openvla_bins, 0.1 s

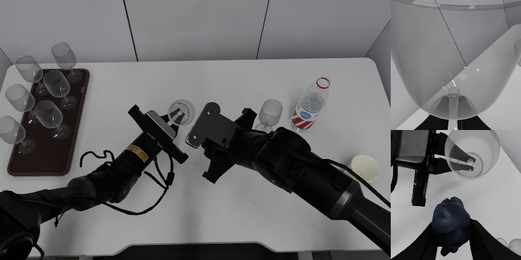R 32 20 653, -38 -8 92, 54 -83 15, 28. L -41 -33 767, 55 -63 55, 70 70 10, 7. Camera 866, 0 -47 -88

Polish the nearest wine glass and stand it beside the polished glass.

128 129 128 128 128 128 0 128 128 128 127 128 128 0
